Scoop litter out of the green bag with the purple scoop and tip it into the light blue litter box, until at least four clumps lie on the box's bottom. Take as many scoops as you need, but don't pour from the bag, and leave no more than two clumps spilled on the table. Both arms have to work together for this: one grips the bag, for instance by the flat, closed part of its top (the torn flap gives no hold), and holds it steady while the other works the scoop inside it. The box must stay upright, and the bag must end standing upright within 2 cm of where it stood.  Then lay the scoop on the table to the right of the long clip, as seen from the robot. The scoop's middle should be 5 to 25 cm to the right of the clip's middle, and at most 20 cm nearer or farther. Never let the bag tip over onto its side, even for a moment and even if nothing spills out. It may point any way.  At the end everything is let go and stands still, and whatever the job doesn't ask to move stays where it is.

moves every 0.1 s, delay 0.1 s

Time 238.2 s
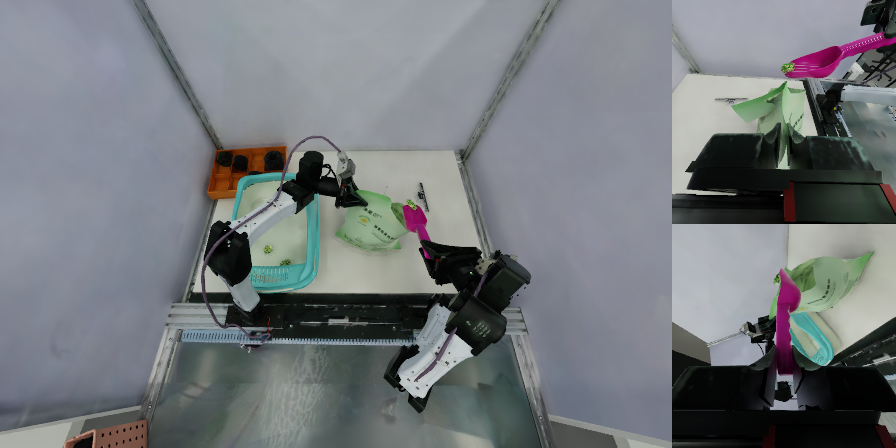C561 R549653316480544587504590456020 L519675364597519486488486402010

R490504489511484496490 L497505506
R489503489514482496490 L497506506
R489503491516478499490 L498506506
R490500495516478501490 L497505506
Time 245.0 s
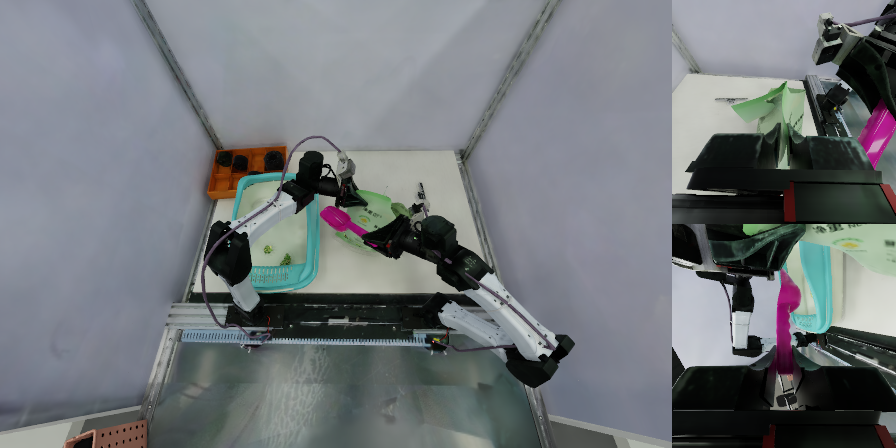C561 R519663326422535552531594484020 L519675364597519486488486402010

R563486455519498473490 L497505506
R558487462528496461490 L498505506
R554495470530496452490 L498505506
R550502480528492444490 L495505505
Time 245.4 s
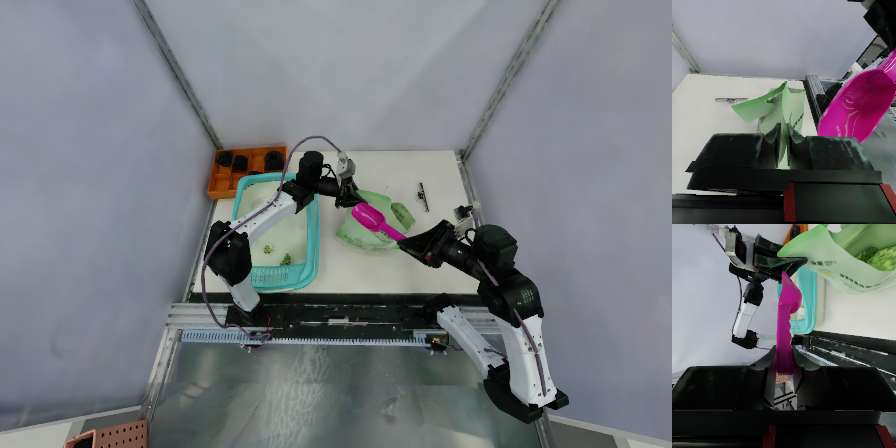C561 R539651316434536566549587502020 L519675364597519486488486402010

R547506488524490440490 L492505505501498501491
R549508502520489436490 L484504504501500500491
R551509512516489434490 L477503502501501499491
R548510515511487436490 L470501501501500498491
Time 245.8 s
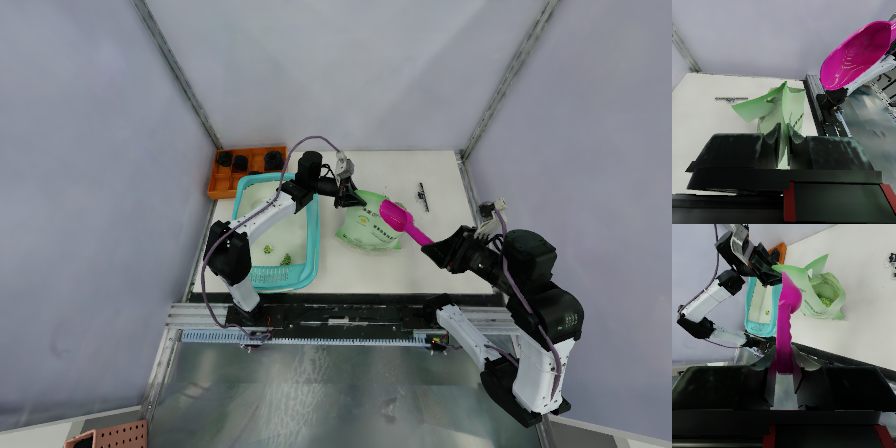C561 R552646312451546574584548526020 L517676365597518486488485402010

R545510516507486440490 L466497500502499497491
R536511511504488452490 L460497504501496497491
R529510506502490463490 L453496511499494497491
R520509500500493476490 L448496516498491498491
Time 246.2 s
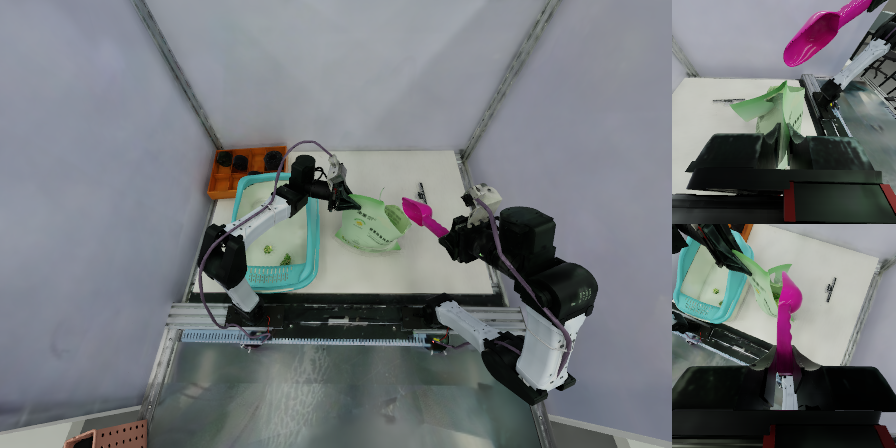C561 R562645317470561573592500538020 L513676362597515482483489402010

R513506497500496485490 L447498521497489498491
R508505497500498492490 L447499521497488498491
R505505499499499494490 L448501521497488498491
R504504500499500496490 L451502520497488499491
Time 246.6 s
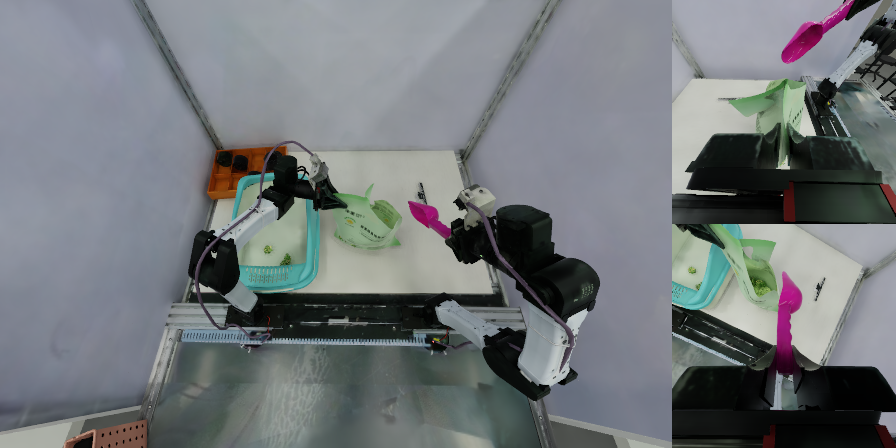C561 R566646317475564572589487543020 L501674363598511484485489402010

R504504500499500497490 L455504519497488499491
R502504500 L463504517498489500491
R501503500 L470504515498491500491
R498503499 L478504514498492500491
